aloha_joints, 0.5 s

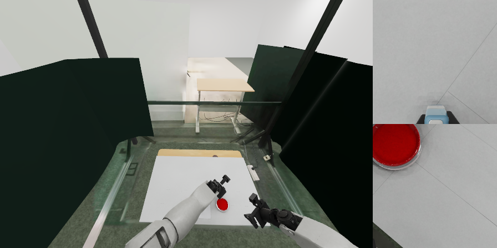R joints 7 -60 37 101 -41 -24 4, 415 -302 119, 46 34 -82, 61 -80 1, 88. L joints 26 3 -58 -54 15 32 12, 565 -177 47, 34 -47 -81, -82 -57 -1, 14. Torso joints -129. Base. Camera 155 60 951, 79 0 -62, 0 -100 -1
[0.457, 0.059, -1.004, -0.949, 0.254, 0.563, 0.202, 0.15, 0.122, -1.055, 0.648, 1.767, -0.707, -0.421, 0.070, 0.98, -0.129, 0.000, 0.000, 0.000]

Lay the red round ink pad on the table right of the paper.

[0.459, 0.059, -1.006, -0.945, 0.253, 0.562, 0.209, 0.30, 0.122, -1.055, 0.648, 1.767, -0.707, -0.421, 0.070, 0.98, -0.129, 0.000, 0.000, -0.001]
